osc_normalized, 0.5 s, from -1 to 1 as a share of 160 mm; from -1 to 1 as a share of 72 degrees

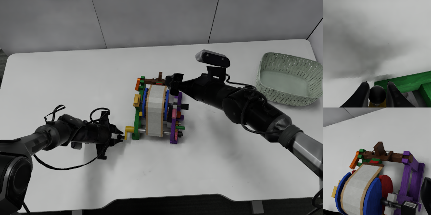R 387 -54 230, 63 45 -63, 10 -86 -51, 99. L 308 156 41, 19 -47 -86, 96 -8 26, 16. Camera 14 11 861, 43 0 -90, -4 -100 -2

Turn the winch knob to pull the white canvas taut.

[0.000, 0.000, 0.000, 0.000, 0.000, 0.000, -1.00, 0.036, -0.011, -0.028, 0.000, 0.000, 0.000, 1.00]
